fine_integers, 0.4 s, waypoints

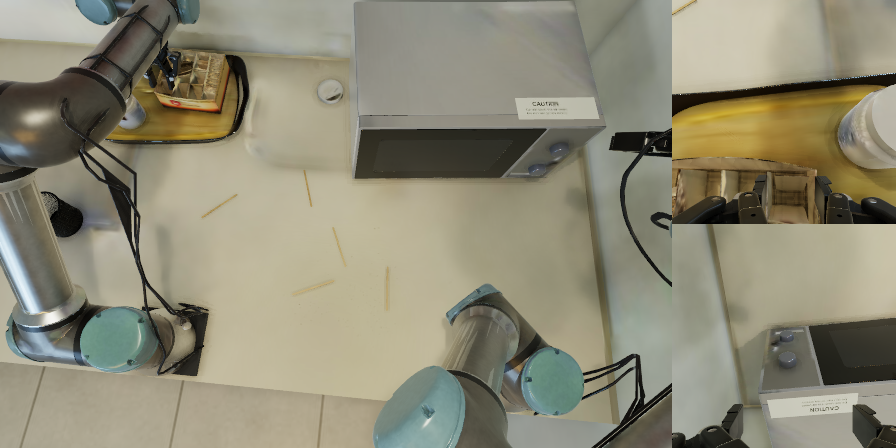R 379 -462 428, 48 0 -88, 0 100 0, 88. L 649 519 90, -33 1 -94, 2 100 0, 44. Camera 11 9 1012, 30 1 -95, 9 -100 1
37857,-46233,42847,-17,26407,14,8759,64867,51870,9042,-321,-28071,-34,4364

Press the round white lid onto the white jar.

37858,-46233,42850,-17,26407,13,8760,66077,45092,12163,-3243,-28776,390,5399
